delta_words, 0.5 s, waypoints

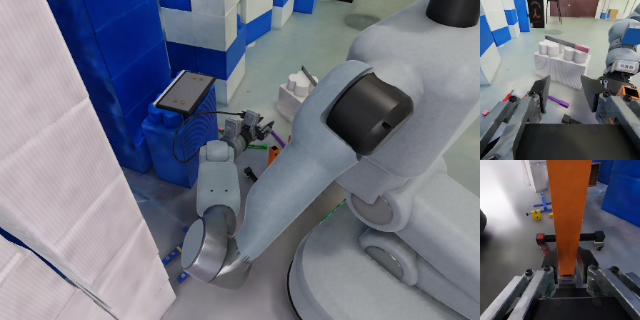R 191 839 760, -73 49 -48, -54 1 84, 24. L 97 703 811, 55 24 80, 83 -6 -55, 43. Camera 1000, 0 75 67, 100 0 0

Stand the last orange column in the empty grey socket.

R left 1 down 15 tipaway 0 close 24 L right 0 open 1
